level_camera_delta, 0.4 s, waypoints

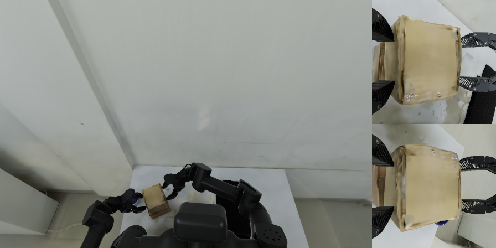R -126 1182 406, -60 77 -21, -37 -3 93, 61. L -260 1184 350, 58 77 28, 39 4 -92, 60. Camera 1388, 0 78 63, 100 0 0

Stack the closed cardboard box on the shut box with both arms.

R494501497500499501498 L502501499500501499499
